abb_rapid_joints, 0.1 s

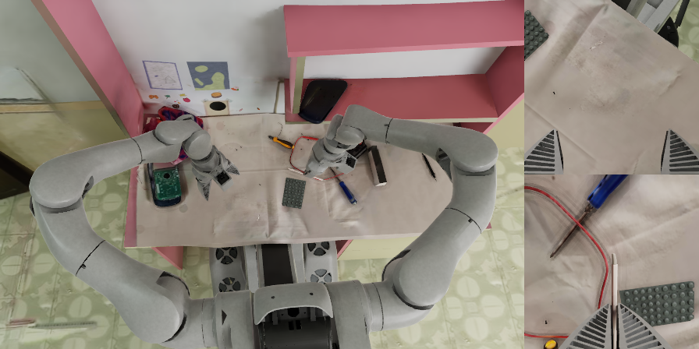R joints 14 -50 -115 -109 -102 57 -10, 477 -137 52, 10 20 -97, -90 43 0, 5. L joints -34 50 136 -115 -11 -1 -56, 438 154 109, 0 -10 -99, -57 82 -9, 119. Camera -42 41 1258, 40 -2 -92, -9 -100 -2
T_ROB_R: MoveAbsJ [13.6,-49.9,-115.2,-109.3,-102.0,56.6,-10.3], vmax, fine, tool0;
T_ROB_R: g_MoveTo 4.9;
T_ROB_L: MoveAbsJ [-33.6,49.6,136.5,-114.8,-10.5,-1.0,-56.2], vmax, fine, tool0;
T_ROB_L: g_MoveTo 119.2;

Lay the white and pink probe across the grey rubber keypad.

T_ROB_R: MoveAbsJ [14.4,-49.2,-116.4,-111.2,-105.7,55.4,-13.5], vmax, fine, tool0;
T_ROB_R: g_MoveTo 0.0;
